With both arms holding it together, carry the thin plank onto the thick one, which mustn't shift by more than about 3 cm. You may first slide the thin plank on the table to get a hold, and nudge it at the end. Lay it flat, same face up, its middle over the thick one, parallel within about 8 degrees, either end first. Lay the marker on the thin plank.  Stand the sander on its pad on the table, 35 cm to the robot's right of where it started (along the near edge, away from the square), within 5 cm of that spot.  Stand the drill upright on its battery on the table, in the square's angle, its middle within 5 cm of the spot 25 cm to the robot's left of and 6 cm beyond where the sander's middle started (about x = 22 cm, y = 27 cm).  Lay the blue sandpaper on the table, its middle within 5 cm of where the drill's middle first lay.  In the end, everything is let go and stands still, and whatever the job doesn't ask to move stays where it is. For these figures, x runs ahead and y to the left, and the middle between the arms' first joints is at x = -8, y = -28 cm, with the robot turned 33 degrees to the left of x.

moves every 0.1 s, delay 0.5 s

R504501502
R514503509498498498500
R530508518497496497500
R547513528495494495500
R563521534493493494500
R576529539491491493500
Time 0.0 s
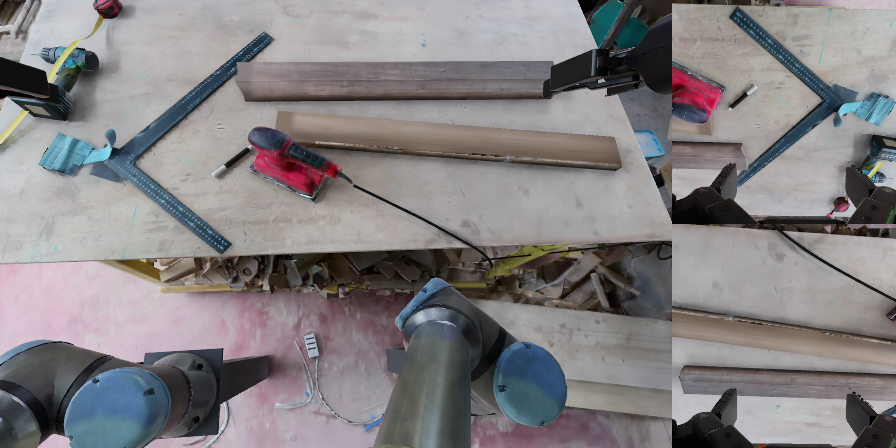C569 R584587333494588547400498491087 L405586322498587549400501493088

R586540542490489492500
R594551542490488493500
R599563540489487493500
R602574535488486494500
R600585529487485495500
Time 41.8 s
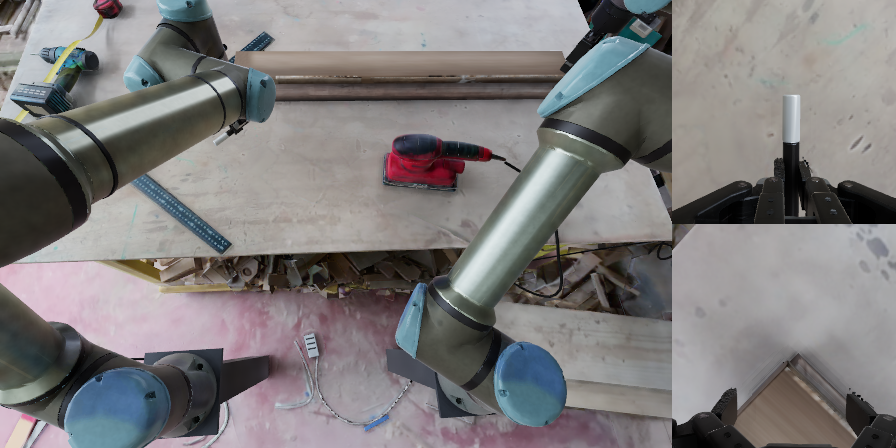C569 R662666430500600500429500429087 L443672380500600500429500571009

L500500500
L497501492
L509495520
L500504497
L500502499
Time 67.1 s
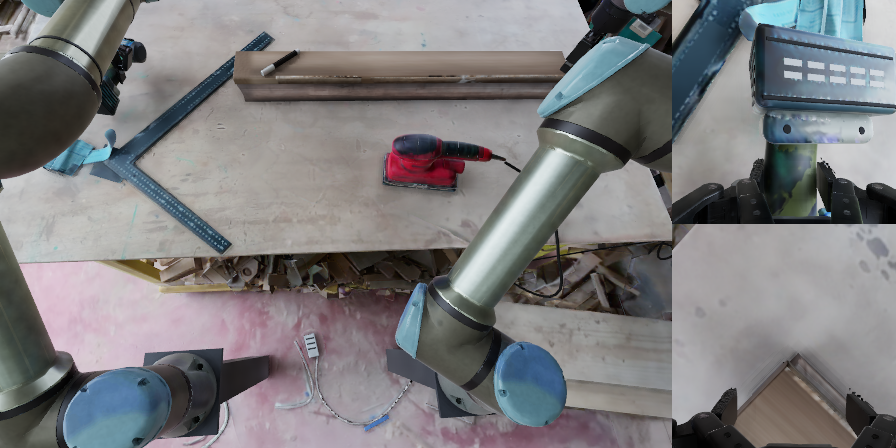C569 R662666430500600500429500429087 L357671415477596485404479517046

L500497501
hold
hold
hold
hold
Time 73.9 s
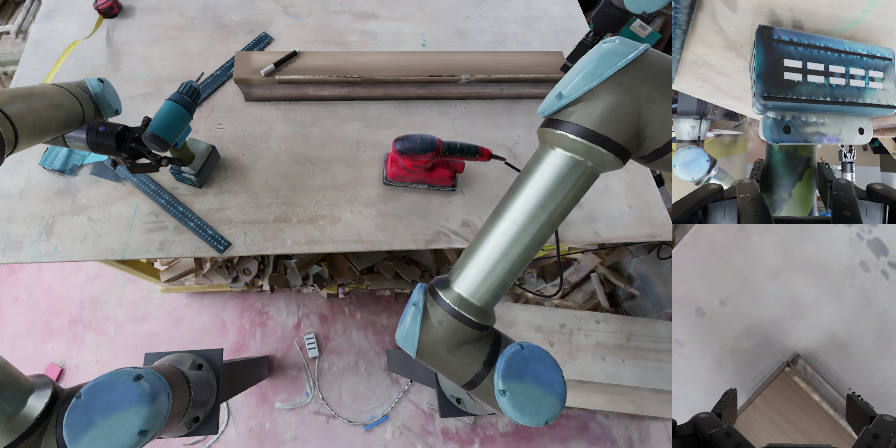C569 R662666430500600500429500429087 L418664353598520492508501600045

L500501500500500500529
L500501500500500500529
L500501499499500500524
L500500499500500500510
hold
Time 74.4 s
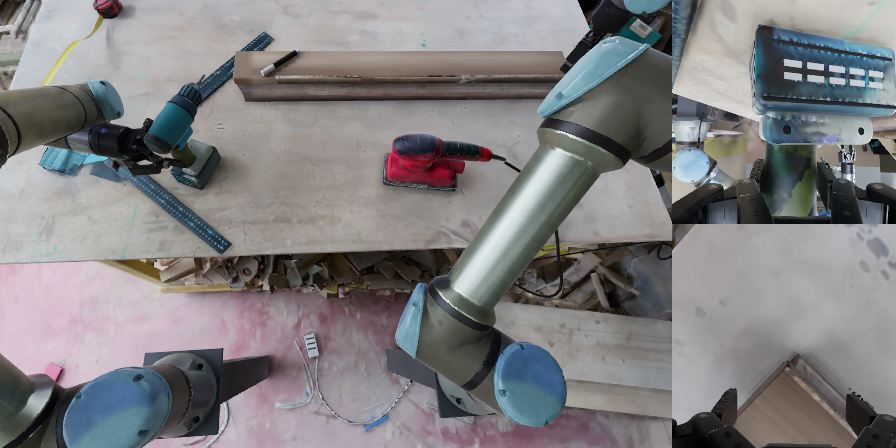C569 R662666430500600500429500429087 L418665353598520492508501600045

hold
hold
hold
hold
hold
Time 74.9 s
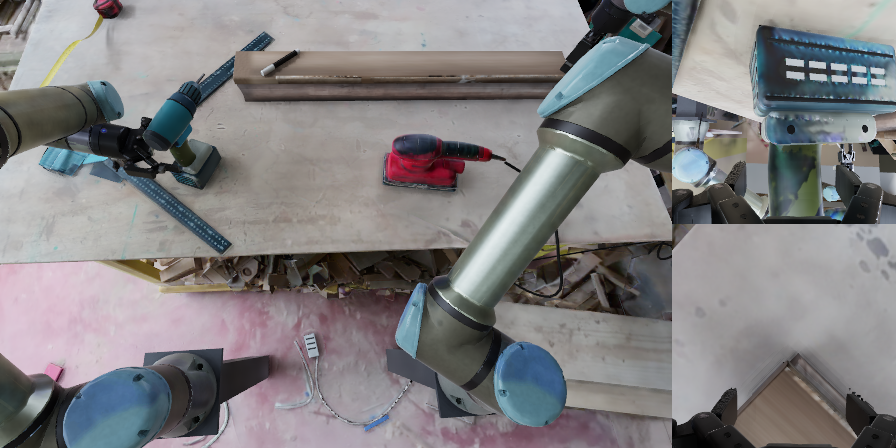C569 R662666430500600500429500429087 L418665353598520492508501600074

hold
L494499501500500501513
L488498502500500500513
L484496502500500500513
L484497502
L484498501
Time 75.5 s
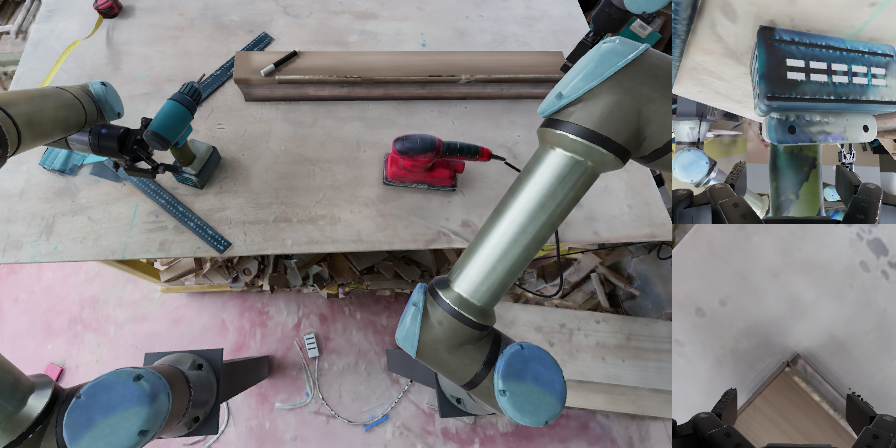C569 R662666430500600500429500429087 L418665353598520492508501600074

L484498502
L488499501
L489498501
L489497501
L490496501
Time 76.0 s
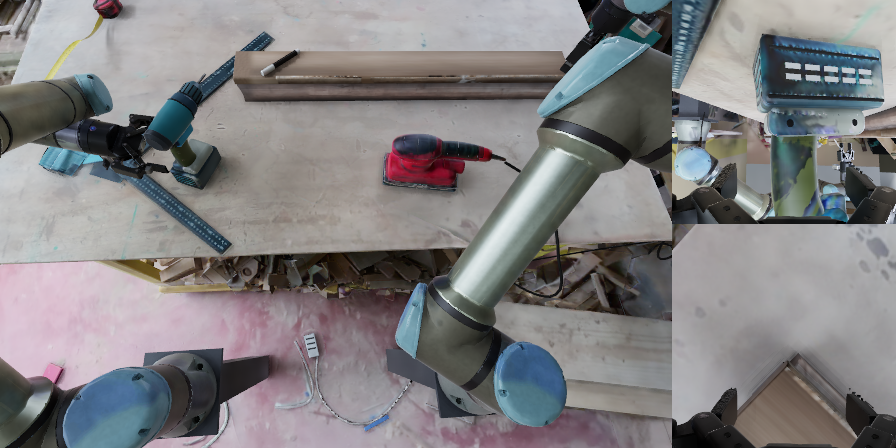C569 R662666430500600500429500429087 L412663353598521492508501600087

L492494501
L493491501
L494492501
L495490501
L496488500
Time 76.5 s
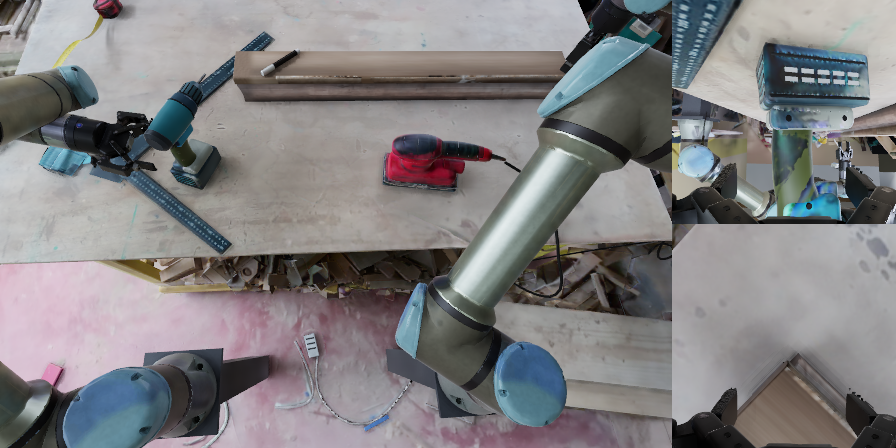C569 R662666430500600500429500429087 L406661354598521492508501600087

L495484501
L495484501
L495483501
L497488500
L498494500
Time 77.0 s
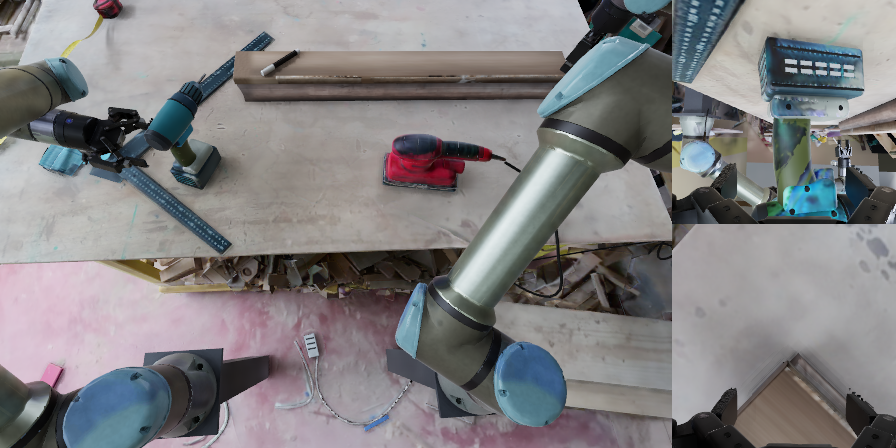C569 R662666430500600500429500429087 L404658354598520492508501600087

hold
hold
hold
hold
L500501500499501501500
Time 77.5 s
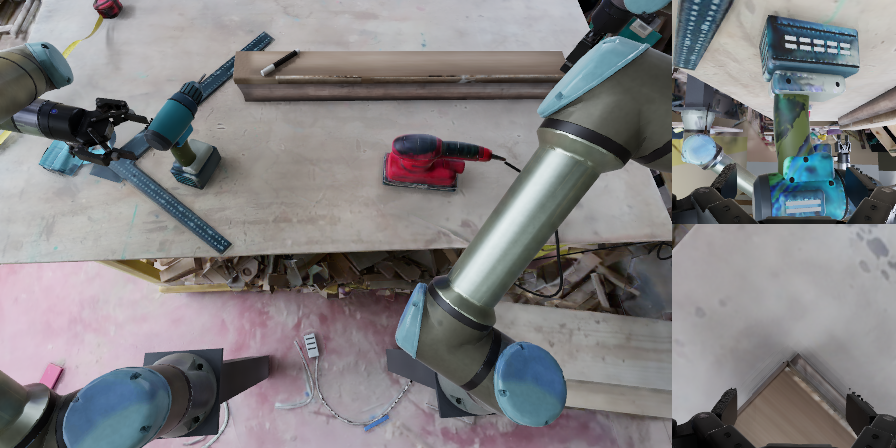C569 R662666430500600500429500429087 L402652354598520492508501600087

L498503499498501502500
L496506496497502504500
L493510494495503506500
L490513492494504509500
L486515492492504512500
L482518491492503514500
L478521492490502516500
L474524493490501519500
L470525496489499522500
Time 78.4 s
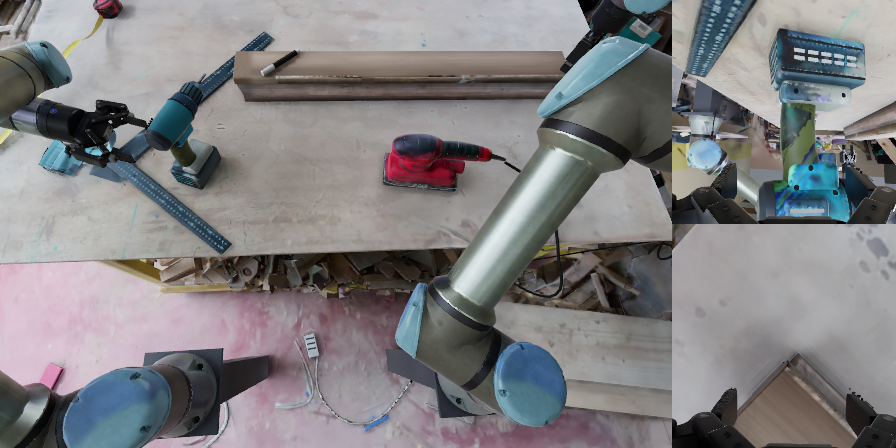C569 R662666430500600500429500429087 L400654353596526488511506599087

L465526498490497524500
L461526501490495525500
L457526504491493527500
L453523508491490528500
L449520512493487529500
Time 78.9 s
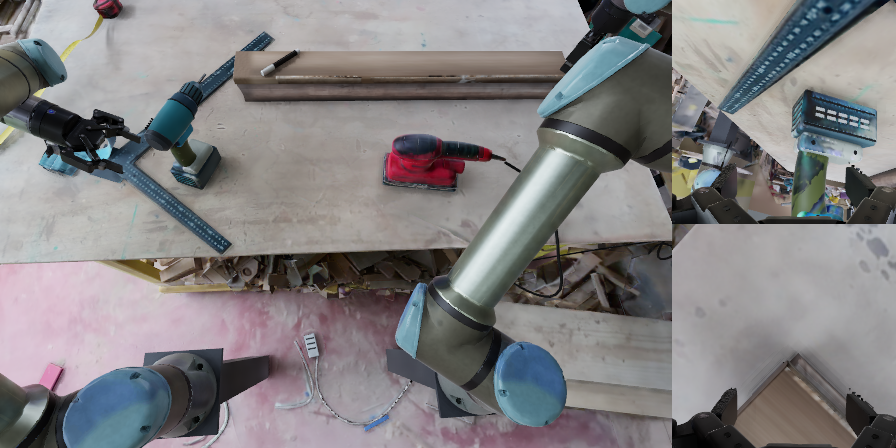C569 R662666430500600500429500429087 L389665349585549479510525596087

L447517514494484528500
L446513516497483528500
L446509517498481527500
L447504518500480526500
L448500518501479524500
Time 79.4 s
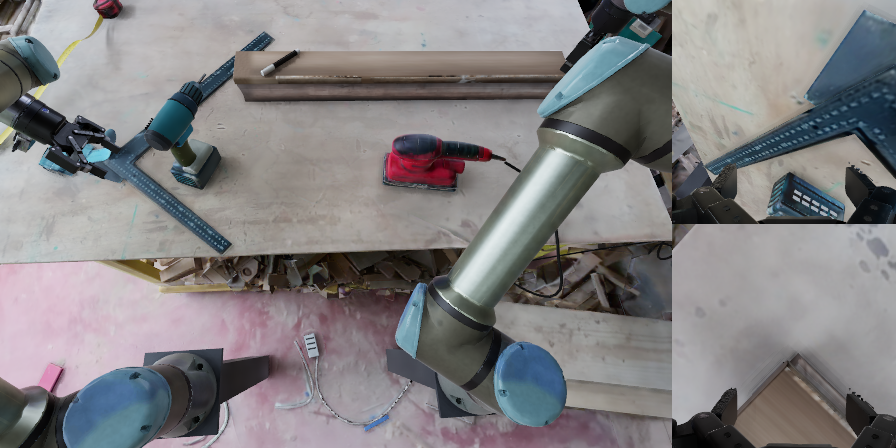C569 R662666430500600500429500429087 L369676351560577478484539591087

L451496516502480521500
L455494515503481519500
L460492514504482517500
L466491512504484514500
L473492509503487511500
